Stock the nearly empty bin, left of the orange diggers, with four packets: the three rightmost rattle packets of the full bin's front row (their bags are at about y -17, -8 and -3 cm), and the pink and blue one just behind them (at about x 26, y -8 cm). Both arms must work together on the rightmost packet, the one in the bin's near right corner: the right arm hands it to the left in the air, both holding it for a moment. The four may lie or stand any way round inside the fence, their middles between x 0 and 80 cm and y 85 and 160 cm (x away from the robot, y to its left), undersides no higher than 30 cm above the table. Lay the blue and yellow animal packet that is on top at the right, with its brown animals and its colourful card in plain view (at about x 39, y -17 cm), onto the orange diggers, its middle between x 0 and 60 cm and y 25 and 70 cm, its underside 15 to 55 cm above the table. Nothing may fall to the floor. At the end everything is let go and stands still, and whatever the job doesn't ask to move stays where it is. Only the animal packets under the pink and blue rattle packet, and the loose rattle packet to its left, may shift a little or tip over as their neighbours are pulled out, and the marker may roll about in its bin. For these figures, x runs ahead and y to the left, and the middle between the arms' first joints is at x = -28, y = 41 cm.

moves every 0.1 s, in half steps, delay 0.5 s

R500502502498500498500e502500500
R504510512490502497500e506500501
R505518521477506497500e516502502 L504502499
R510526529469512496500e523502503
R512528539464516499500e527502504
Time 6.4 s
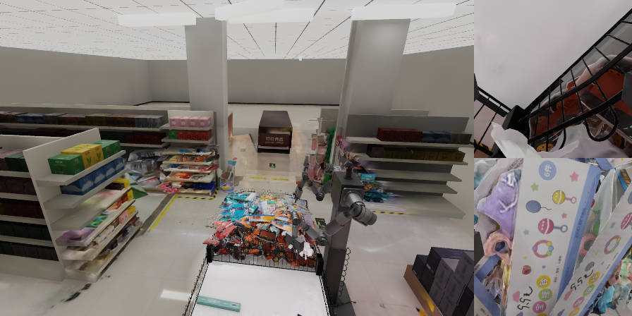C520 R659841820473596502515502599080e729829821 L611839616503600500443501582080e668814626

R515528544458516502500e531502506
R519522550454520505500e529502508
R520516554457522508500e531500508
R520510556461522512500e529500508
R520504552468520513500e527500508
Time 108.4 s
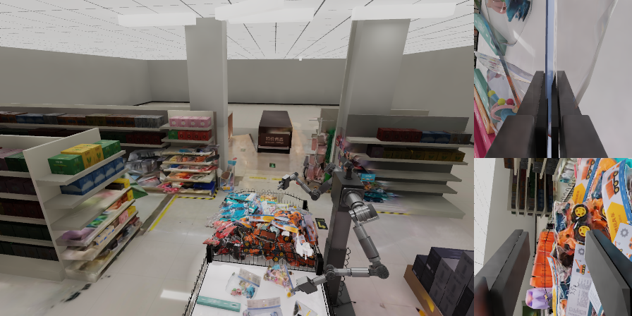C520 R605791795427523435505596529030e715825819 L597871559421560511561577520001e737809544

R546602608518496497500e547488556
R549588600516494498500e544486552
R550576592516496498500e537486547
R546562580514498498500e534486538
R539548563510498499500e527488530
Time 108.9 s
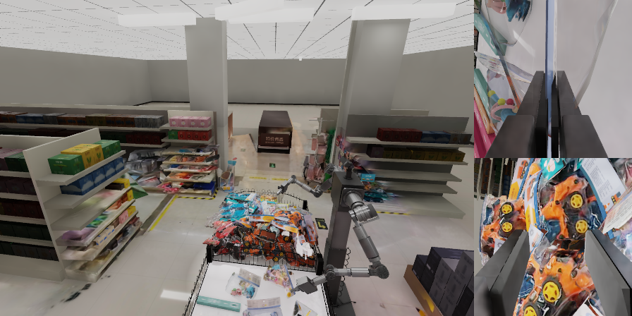C520 R611824823432539437505587549029e727824834 L597871559421560511561577520001e737809544

R529532546506498499500e518490524
R516518528e510494513
R506508511e505498505
hold
hold
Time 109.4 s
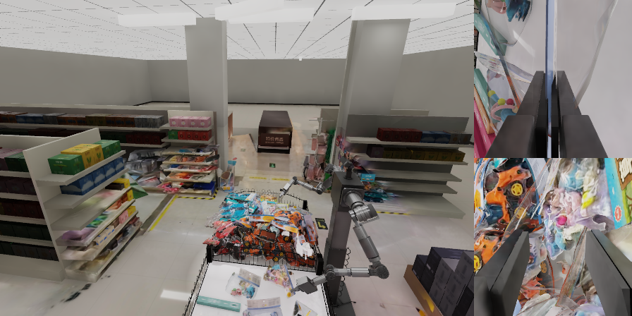C520 R623843845435547440502579561029e736821845 L597871559421560511561577520001e737809544

hold
hold
R494508501502500502500 L500512500
R490516501 L500524500
R488520500502500500500 L500530500
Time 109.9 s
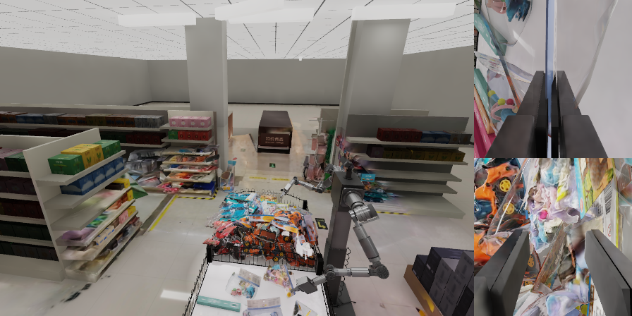C520 R625845848436548441502579561029e738820847 L597871559421560511561577520001e737809545

R486520500 L500530502
R486518500502500502500 L500530500
R486518500 L500528500
R488516500502502502500 L500526500
R484510498 L500526502
R481508495 L500528502
R477504495 L500530500
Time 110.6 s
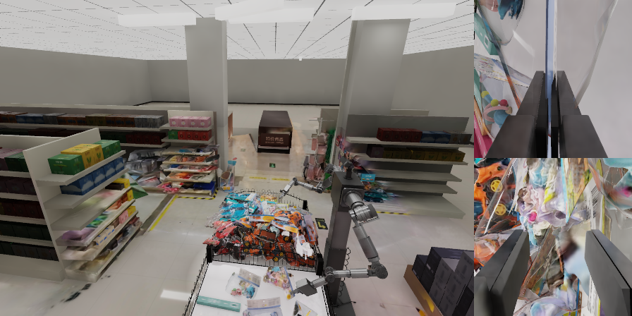C520 R623850849435549442502577563029e736820847 L597877559420559511560577520001e736811546

R475504498 L500530500
R475504496 L500528500
R477504495 L500528500
R479504497 L500528500
R483502496 L500520502
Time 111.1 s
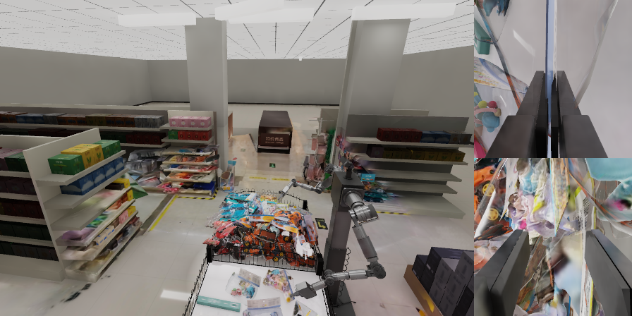C520 R618853849434550443502577564029e733820846 L597884559420559511560577520001e734813548

R488500498 L500514502
R494500499 L500508500
hold
R500500500500500500471 L500500500500500500540
R500500500500500500471 L500500500500500500540
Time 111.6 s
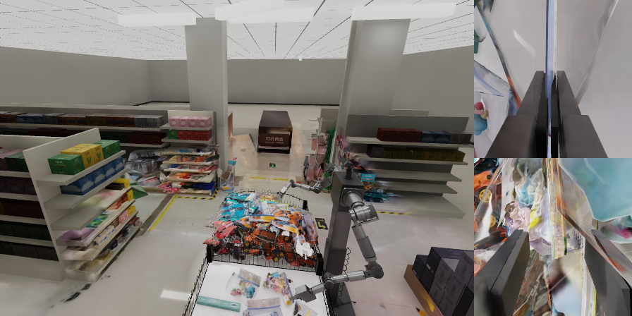C520 R613854848434549443502577564029e728819845 L597891559420560511560577520001e733815550

R500500498500500500491 L500500500500500500527
L500500500500500500505
hold
hold
hold
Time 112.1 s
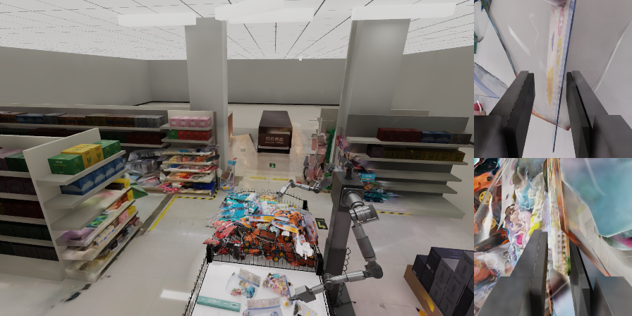C520 R612854848434549443502577564002e727819845 L596892559420559511560577521041e732815551

hold
R500488500 L510494499
R502476498 L518486497
R502472498 L520484497
R500472498 L522486497
R499472496 L522486497
R501472496 L522486497
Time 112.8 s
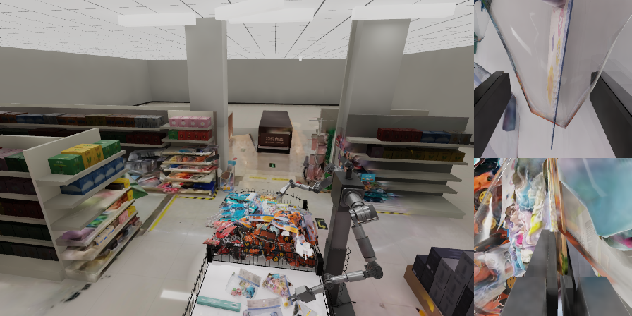C520 R612854848434549443503577564002e727819845 L596891559420559511560577521044e733815550

R502482498 L516490498
R500480500 L508486499
R500474498 L504478499
R500472498 L504474499
R502472498 L506474497
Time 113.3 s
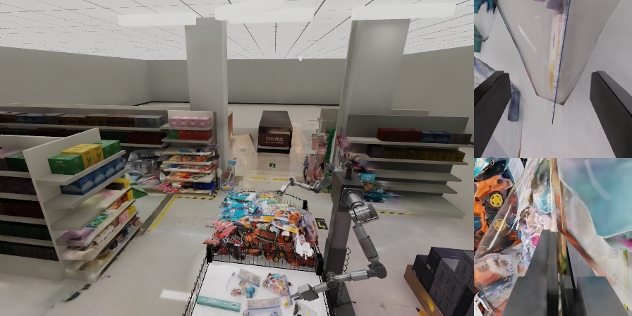C520 R612847846434550443503577564001e727819846 L602887559420559511560577521044e738813549

R502472498 L506476497
R500472498 L504476499
R500480498 L502482500
R500478498 L502482500
R502472498 L500478500
